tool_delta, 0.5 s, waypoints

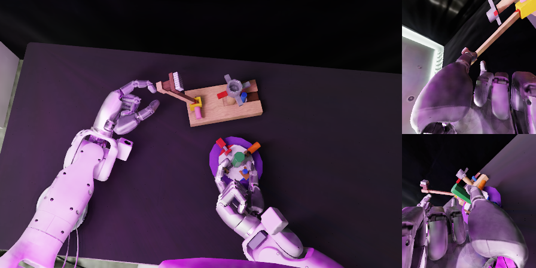R 92 834 146, 10 -17 98, 99 1 -10, 41, tips -50 -71 200, -47 -123 201, -24 -78 97, -4 -79 90, 16 -86 80. L -111 786 303, 97 0 26, -26 7 96, 20, tips -42 85 193, -41 113 193, -24 82 99, -5 83 92, 16 87 82. Camera 953, 0 97 26, 100 0 0

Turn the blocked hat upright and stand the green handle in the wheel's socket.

R489500509500500500499 L500500500500500500503t500501500i500499500m500500500r500500500
